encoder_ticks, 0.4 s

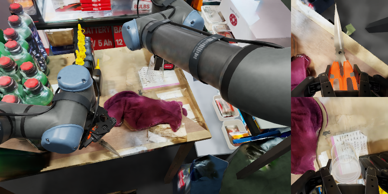R joints -66 -122 -81 -67 90 -62, 681 -154 124, 0 0 -100, 100 -9 0, 60. L joints -100 -99 -127 -45 90 126, 412 101 56, 0 0 -100, -69 73 0, 53. Camera 76 -5 752, 57 -11 -81, -11 -99 6
1292,662,1122,1287,3076,1340,60,911,921,607,1540,3070,3483,53

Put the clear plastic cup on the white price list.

1283,786,981,1304,3076,1331,60,911,921,607,1540,3070,3483,12
